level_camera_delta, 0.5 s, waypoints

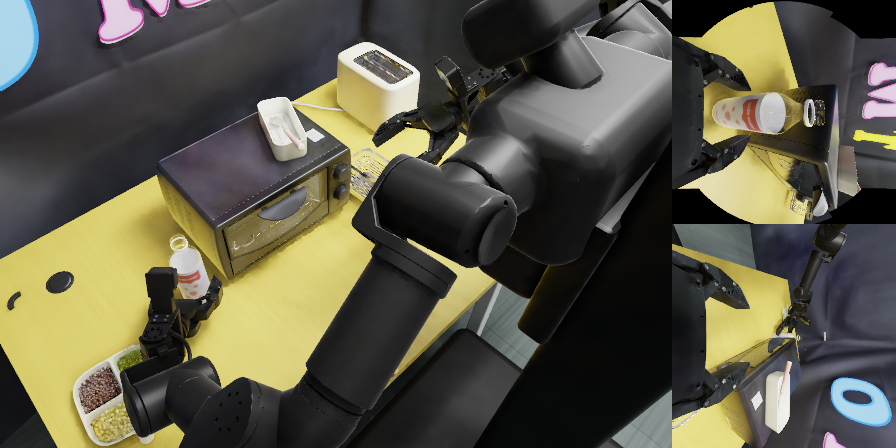R 85 684 748, -83 42 -37, -40 0 92, 96. L -294 873 593, -1 42 91, 100 0 1, 83. Camera 927, 0 76 65, 100 0 0

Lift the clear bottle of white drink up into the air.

R500500500500500500501 L500500500500500500471
